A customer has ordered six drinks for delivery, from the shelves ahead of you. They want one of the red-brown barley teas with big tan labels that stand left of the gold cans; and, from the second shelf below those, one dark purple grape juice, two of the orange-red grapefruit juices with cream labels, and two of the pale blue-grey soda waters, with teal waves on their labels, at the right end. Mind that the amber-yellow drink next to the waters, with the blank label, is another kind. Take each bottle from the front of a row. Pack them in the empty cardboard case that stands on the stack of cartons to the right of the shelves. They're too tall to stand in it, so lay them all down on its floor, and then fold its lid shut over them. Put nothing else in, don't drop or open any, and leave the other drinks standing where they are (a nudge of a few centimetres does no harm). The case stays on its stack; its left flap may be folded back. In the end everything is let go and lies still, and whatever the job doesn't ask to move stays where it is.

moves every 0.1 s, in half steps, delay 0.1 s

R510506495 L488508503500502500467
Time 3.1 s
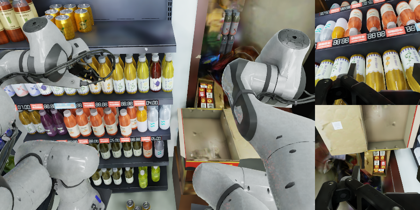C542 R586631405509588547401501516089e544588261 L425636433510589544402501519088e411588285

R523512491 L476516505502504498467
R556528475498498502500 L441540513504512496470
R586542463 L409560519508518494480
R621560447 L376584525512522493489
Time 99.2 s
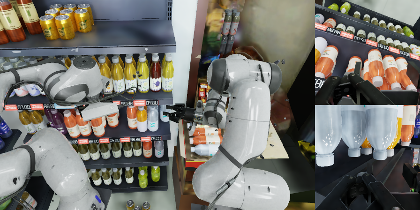C542 R510708467407510536464500407053e567596386 L433674419490597524407500463074e363596311

R420518539496502496500
R422518539496504494500e443516515
R427516542498504494500e441514513
R444516537498506494500
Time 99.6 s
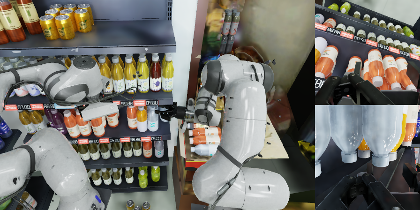C542 R498709470407510535465499406053e563598388 L433674419490597524407500463074e363596311

R460516530498506494500
R483516523498506494500
R499516518498506494500
R507516514498506494500
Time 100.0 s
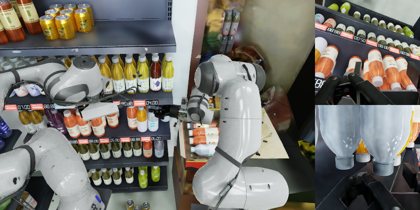C542 R491709473407509534466499406053e558599389 L433674419490597524407500463074e363596311

R507516512498506494500
R505514512498506494500
R503512510498506494500
R502510508498506494460
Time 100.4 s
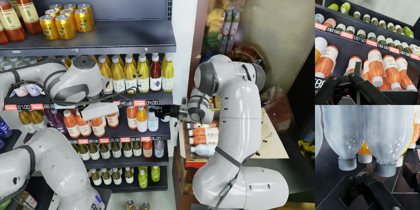C542 R492709474407510535465499407053e558600389 L433674419490597524407500463074e363596311

R498508504498504496460
R498504502500502498460
R500500500500500498461
R502498498500500500470
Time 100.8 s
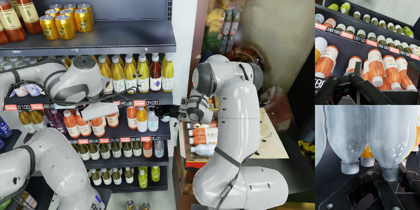C542 R491711475408512537463499407030e556600389 L433674419490597524407500463074e363596311

R502498498500500500471
R502498498500500500471
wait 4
R502488494
R503478490
R508474464e489466477
R512470441e488454467
R515470415
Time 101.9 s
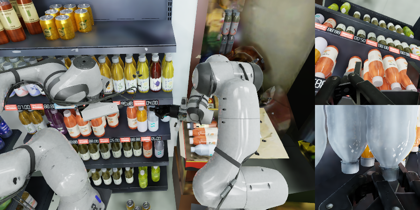C542 R492711474408513537463499407030e556599389 L433674419490597524407500463074e363596311

R514470395
R515464377
R516460365504498506490
R510438358497494510490
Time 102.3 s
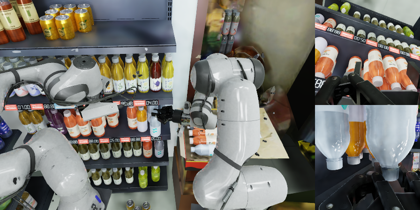C542 R496711462408515537463497407030e553593384 L433674419490597524407500463074e363596311

R501416356491488512490
R504380364485482511490
R514348373477476511490
R532328400476472497490
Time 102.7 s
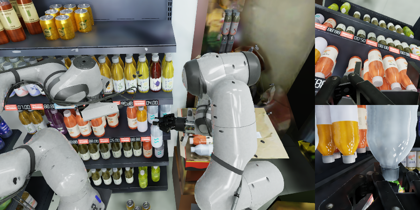C542 R497707443406517529469491405030e547585376 L433674419490597524407500463074e363596311

R543324422477468481490
R557338455485466457490
R561350478491464441490
R570374496498466432490
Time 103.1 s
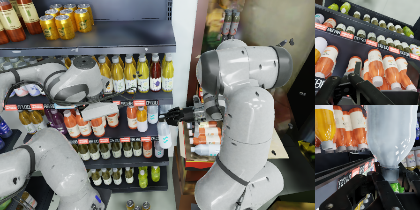C542 R505689433406533510483482403030e553571358 L433674419490597524407500463074e363596311

R574394508502470428490
R588426503505474424490
R599452494507476422490
R616478475507480422490
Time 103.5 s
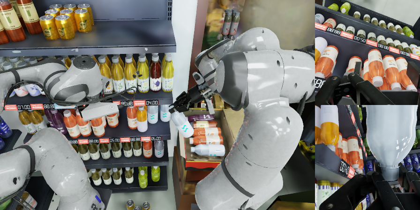C542 R519677434425567496493487401030e558564339 L433674419490597524407500463074e363596311

R625492461507482420490
R634508444507488422490
R643520428507490422490
R635526420508494430490
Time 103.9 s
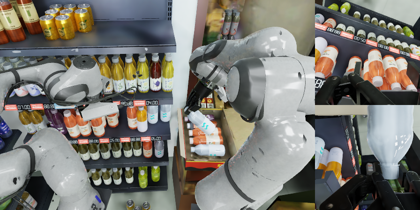C542 R538679430460591492498491400030e561562329 L433674419490597524407500463074e363596311

R625528417508496438490
R603522426507498450490
R586518437506498458490
R561508454506498470490
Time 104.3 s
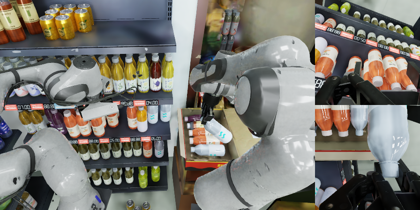C542 R557685420489599493497493400030e562562320 L433674419490597524407500463074e363596311

R544500467505498476490
R527492480505498484490
R519488489505498488490
R512486495502498492490
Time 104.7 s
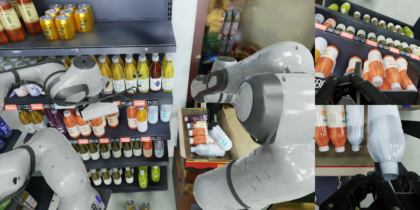C542 R562688415498600494496494400030e562562316 L433674419490597524407500463074e363596311

R512484495502498494490
R512484497502498494490
R510484497502498494490
R508486494502498494490
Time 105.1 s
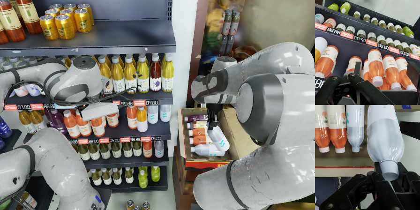C542 R563687415499600495497495400030e561562315 L433674419490597524407500463074e363596311

R504490494
R502494494
R500498494
R500500496
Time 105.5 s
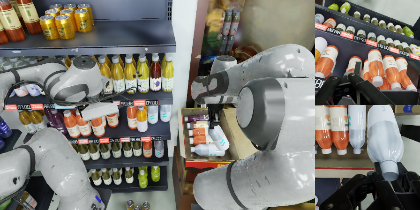C542 R564686415501600497497497400030e561562313 L433674419490597524407500463074e363596311

hold
hold
hold
hold
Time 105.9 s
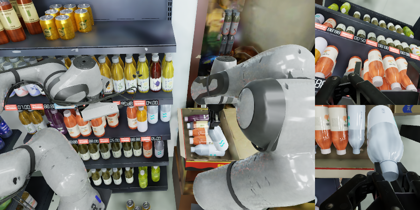C542 R564686414501600496497496400030e561562312 L433674419490597524407500463074e363596311

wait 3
R506512502
R514526503
R532560502
R548592501
R554616503
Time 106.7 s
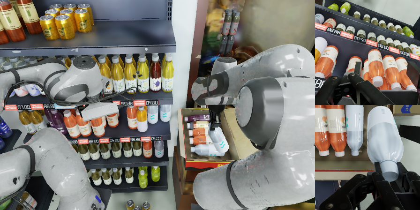C542 R565688414502600495496496400030e561562315 L433674419490597524407500463074e363596311

R556628503
R550626503
R542620504
R532608496
